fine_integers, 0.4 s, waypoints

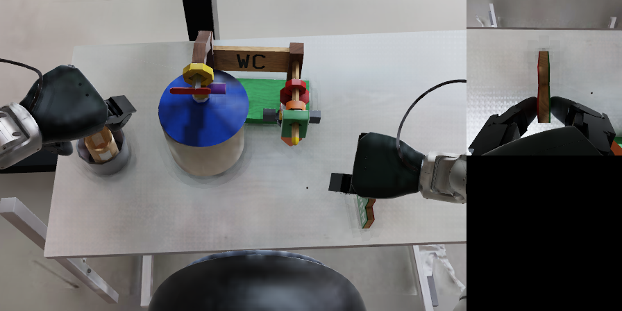R 313 -161 48, 26 2 -96, -5 100 1, 10, tips -13 78 128, -13 96 126, -50 44 61. L 332 215 163, 2 -1 -100, 50 -87 2, 52, tips 31 54 123, 34 116 129, 53 42 46. Camera -8 5 766, 46 3 -89, 1 -100 -3
31259,-16108,4839,-689,28742,237,970,-1279,7800,12850,-1262,9639,12635,-4997,4389,6133,33155,21491,16273,30238,8033,251,5209,3099,5445,12268,3367,11592,12857,5280,4155,4609

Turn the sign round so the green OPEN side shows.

31635,-16222,3780,-1034,28658,156,0,-1280,7794,12851,-1266,9652,12640,-4996,4390,6122,33157,21490,16272,30240,8013,250,5837,3097,5451,12268,3353,11527,12853,5280,4155,4607
